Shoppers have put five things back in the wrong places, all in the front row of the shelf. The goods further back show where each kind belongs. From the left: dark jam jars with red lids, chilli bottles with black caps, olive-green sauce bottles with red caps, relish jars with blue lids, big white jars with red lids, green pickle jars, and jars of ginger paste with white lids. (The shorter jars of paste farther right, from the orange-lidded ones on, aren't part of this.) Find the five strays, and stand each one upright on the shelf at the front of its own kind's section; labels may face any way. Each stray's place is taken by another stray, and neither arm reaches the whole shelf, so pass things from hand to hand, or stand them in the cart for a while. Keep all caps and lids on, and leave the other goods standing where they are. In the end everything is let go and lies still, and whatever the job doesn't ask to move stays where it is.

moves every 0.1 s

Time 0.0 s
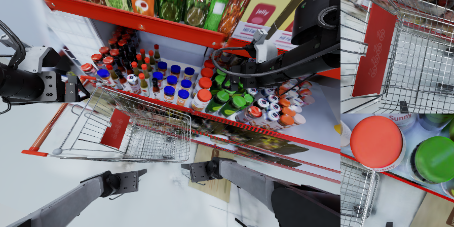C563 R568564312495588547599499513098 L431568296495590542599500511098

R508503503505504500485 L501502511506500501466
R515506505509508500485 L503503523511501502466
R531514503516516500492 L508509534517502502482
R542515501522522500500 L514509541522503503500
R552520498526526498500 L517510544525503502500
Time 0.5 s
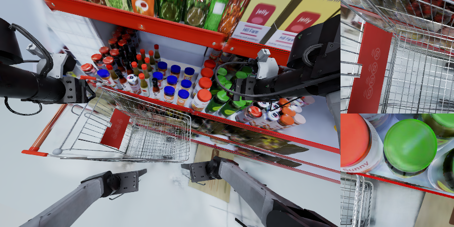C563 R578575308503585553600499494084 L434577303496586551600500507065

R556520500529528496500 L516508546527503502500
R559521501529528493500 L514506547527502502500
R562520501529528491500 L515504547527501501500
R562517501529526489500 L515501547527501501500
R561514501528525487500 L514499546527501501500
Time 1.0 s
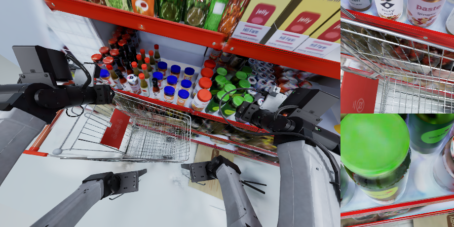C563 R599595301531570564590500456084 L442589317499573568600500501065

R556511500525522486500 L513498544527500501500
R553508500523520485500 L513497543527500500500
R542505499517516487500 L514498542526500500500
R532504498513512490500 L513500541524500499500
R521492502510507491500 L513499540524500499500
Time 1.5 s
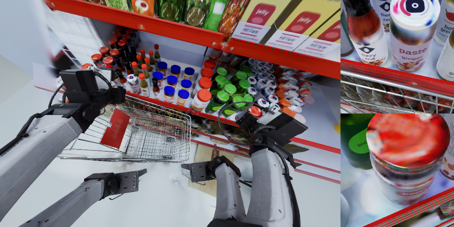C563 R613608297551558564578501437084 L448598329501557582600501499065

R515487504508504493500 L512497538524499499500
R510484506507502494500 L513498536523499499500
R508486505506501495500 L513498534522499499500
R506489503504501496500 L511501528518499499500
R505491503504501497500 L510504522514499499500
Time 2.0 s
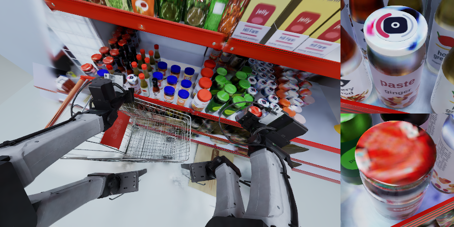C563 R615606298554553565577501436084 L453607339502544590600501497065

R503493502503501498500 L506497515511499499500
R503495501 L503490510509499499500
R502498500 L501487507507499499500
L501489505506499499500
L501492504504499499500
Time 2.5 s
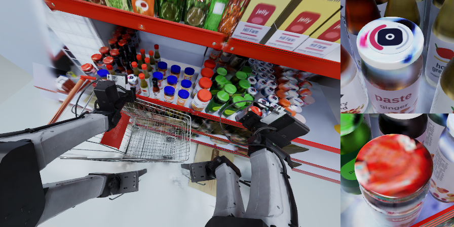C563 R616604298556551566576501435084 L454607341502538592600501498065

L501493503503500499500
L501496502
L501497502
L501498501
hold
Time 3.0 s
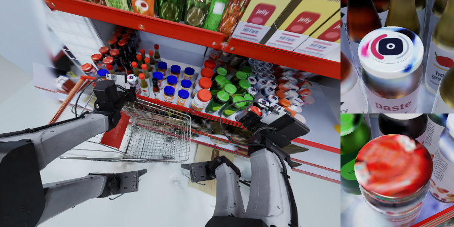C563 R616604298556551566576501435084 L454605342502536593600500498065

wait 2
R506501508501500499500 L500501511501500500500
R512501515503500497500 L500503520
R518504523503500496500 L499506533
R521508527503500496500 L498504540
R521506529504500496500 L497501538504500500500
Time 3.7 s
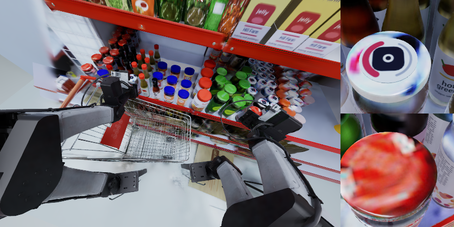C563 R621612303555554564575501434084 L455610351501538593600500498065

R521502529505500495500 L497500532503500500500
R521498529505499495500 L498499526
R521497529505499495500 L498498525
R519493527505499495500 L497498522
R516492524505499496500 L497500519
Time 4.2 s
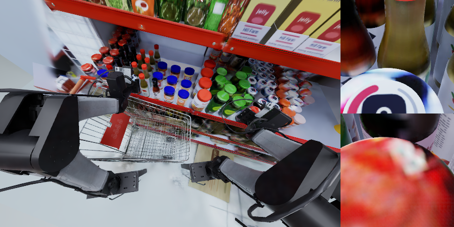C563 R627620310555555563575501434084 L455612361502536593600500498065

R510489518504499496500 L497499512
R507486514504499496500 L497498507
R504486511504499496500 L497497504
R504487510503499497500 L497496504
R503488509503499498500 L497497504
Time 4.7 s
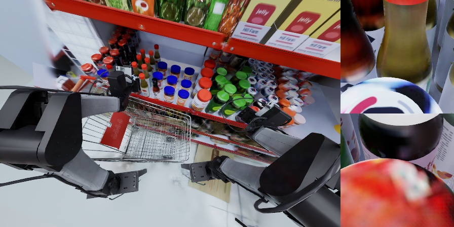C563 R629619312556553564575501434084 L455613363501536593600500498065

R503489508502499498500 L497496504
R502492507502499498495 L497497503
R501496504501499499495 L498498502
R500499501500500500460 L499500501500500500460
R500500500500500500460 L500501500500500500460
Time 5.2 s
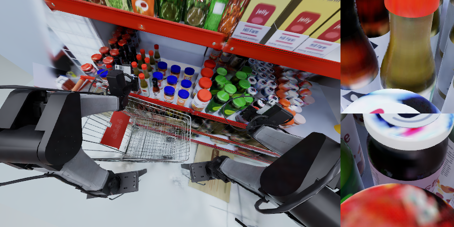C563 R629617314556551565576501435071 L455612364501535594600500499056

R501500500500500500460 L500501500500500500460
R501499500500500500460 L500501500500500500460
R504487504504500497460 L500488503504500500460
R508474508508500493490 L500476506509500500490
R508475508508500493490 L500476506509500500490
R508475508507500493490 L500477506508500500490
R508475508507500493490 L500477506508500500490
R508475508507500493490 L500477506508500500490
R508475508507500493490 L500477506508500500490
R508475508507500493490 L500477506508500500490
R506472506506500495490 L500473505507500500490
R504468505504500496490 L500469503505500500490
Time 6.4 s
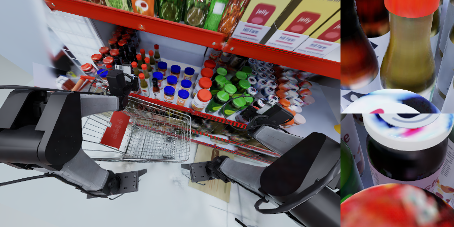C563 R630617314556552565576501435072 L455612364501535593600500498056

R503461503503500497490 L500462502503500500490
R501455501503500497490 L500454500502500500490
R502450502505500496490 L500449498503500500490
R502452502505500495490 L500445499506500500490
R503462503505500495490 L500450500508500500490
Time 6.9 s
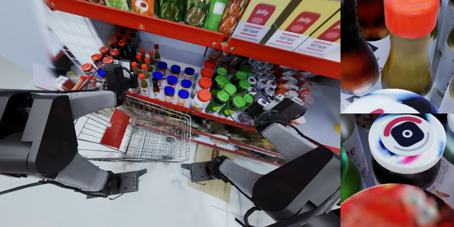C563 R629609314554555563576501435072 L455607364501540591600500498056

R503470503505500495490 L500458501508500500490
R503473503506500495490 L500465500508500500490
R504472504507500494490 L500466500508500500490
R505470506508500493490 L500464501509500500490
R505470506508500493490 L500463501509500500490
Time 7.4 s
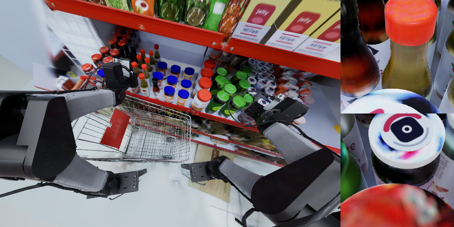C563 R629609313554557563576501435072 L455606363501541591600500498056

R505471506508500493490 L500465501509500500490
R505475506507500494490 L500471502507500500490
R504483505505500495490 L500483503505500500490
R503491504503500497490 L500494502
R502496502 L500502501
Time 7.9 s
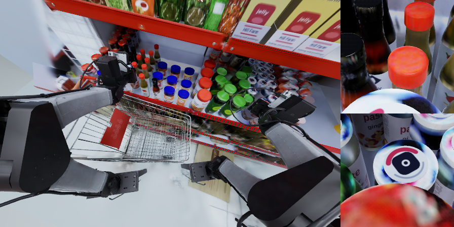C563 R630602314556551565576501435072 L455597364502534594600500498056

R501498501 L500504500
L500504500
L500504500
L500504500
L500504500
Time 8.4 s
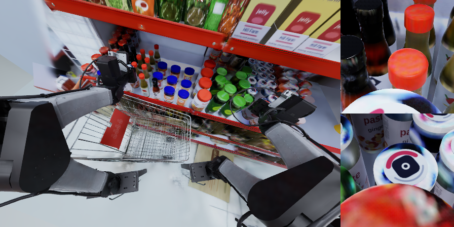C563 R630602314557550566576500435072 L455596364502533594600500498056

L500505500
L500506499
L499506499
L499506499
L500506499
L500507499
R496502491499499501490 L498506490
R492504482 L495505482
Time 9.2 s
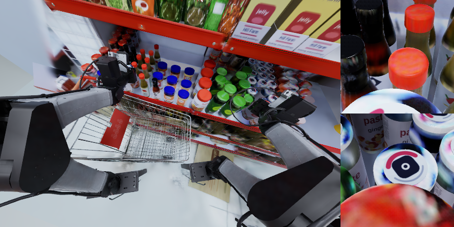C563 R630601314557549566576500435072 L454598363501534594600500498056

R486504466498500503490 L491502467
R480510452496501504490 L488491456500499500490
R477518443494502506490 L489479450502500500490
R476526442492503508490 L492476449503502500490
R488528446493505509490 L505483445501510500490
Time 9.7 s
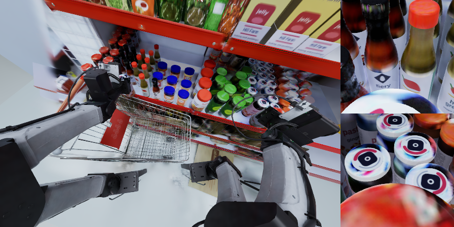C563 R627593296565542564570499429072 L450597345501534594600500499056

R501527450494507509490 L518495440498517500490
R527526460495508508490 L542503440495530499490
R547523469496508507490 L562506441494541499490
R561522479497505507490 L575506444493550499490
R570511485499502504490 L581508443493555499490
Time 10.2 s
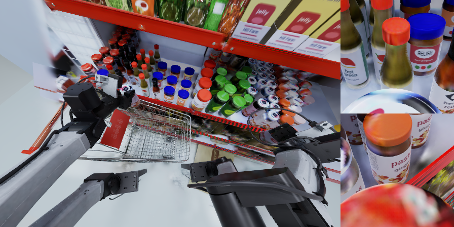C563 R644601278571552548555501417072 L464593325534533588593501463056

R575497488501499499490 L580510441492557498490
R577492490502497497490 L581511438492558498490
R576494490502495498490 L576505439493558498490
R573501489502494500490 L571496443496557497490
R570507488501493503490 L562490451497553497490
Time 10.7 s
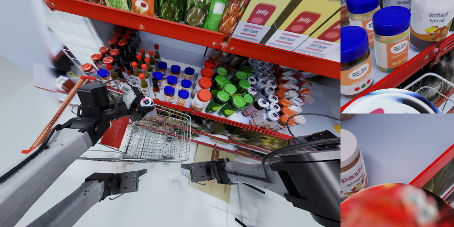C563 R679598270575549544551500414072 L490594309579536549552501415056

R567510488501492505490 L555490454497549497490
R562511493501491506490 L542493463496538498490
R556513498502491508490 L531495471495529498490
R542517517502489508490 L518498476493519497490
R531521533502488509490 L511499478491513497490
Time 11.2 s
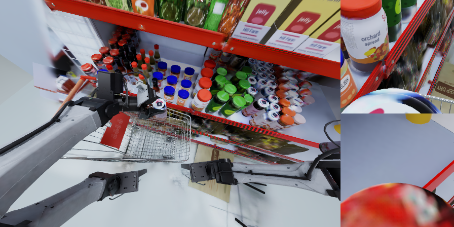C563 R711594266577546545553496415072 L502592305590537522520509403056

R515525548502488510490 L508499478489509496490
R505525559502487511490 L507499479488508496490
R500527561502488510490 L507498480489508495490
R502528556501491510490 L507497480489508495490
R503533539501495509490 L507498481489507496490
